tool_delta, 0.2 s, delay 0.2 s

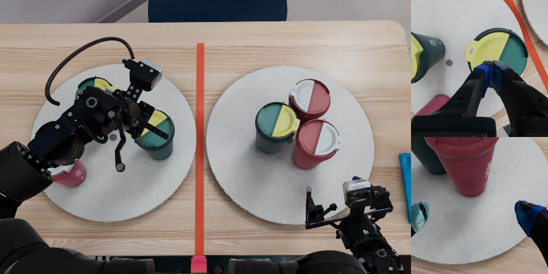R 247 848 199, -18 50 85, 98 1 20, 90. L -126 762 315, 19 92 33, 86 1 -51, 0. Camera 964, -1 94 34, 100 1 0

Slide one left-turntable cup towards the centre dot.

R500500500500500500501 L479510490507515486572
